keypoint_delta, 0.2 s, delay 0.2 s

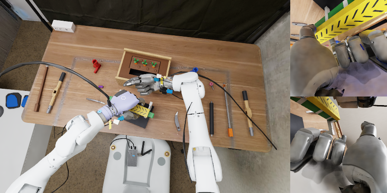R -84 660 234, -86 -18 -47, 33 -90 -27, 49, tips -68 -131 232, -64 -190 233, -30 -142 132, -10 -145 128, 10 -152 121. L -29 700 125, 25 96 -8, 37 -2 93, 37, tips -58 150 216, -58 200 218, -24 158 120, -4 160 116, 15 166 107. Camera 882, 0 96 27, 100 0 0

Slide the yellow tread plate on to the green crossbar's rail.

R500500500498504501501496498t500500500i500500500r500500500 L501499500503501514493501487t497494501i498504500
